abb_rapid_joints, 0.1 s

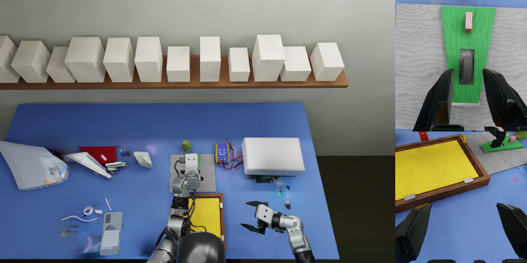R joints -4 -64 -1 -11 38 5 64, 226 -156 94, 26 82 -50, 95 -31 -1, 75. L joints -73 -5 19 31 -23 77 41, 405 57 39, 51 1 -86, 6 -100 2, 31. Camera 49 15 1095, 46 2 -89, 4 -100 -1
T_ROB_R: MoveAbsJ [-4.0,-64.4,-1.1,-11.3,37.6,5.4,64.2], vmax, fine, tool0;
T_ROB_R: g_MoveTo 74.8;
T_ROB_L: MoveAbsJ [-72.8,-5.5,19.0,31.1,-22.7,76.6,41.3], vmax, fine, tool0;
T_ROB_L: g_MoveTo 31.1;

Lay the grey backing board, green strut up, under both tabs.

T_ROB_R: g_MoveTo 75.2;
T_ROB_L: MoveAbsJ [-74.5,-5.4,18.2,30.6,-22.2,76.0,41.7], vmax, fine, tool0;
T_ROB_L: g_MoveTo 31.5;
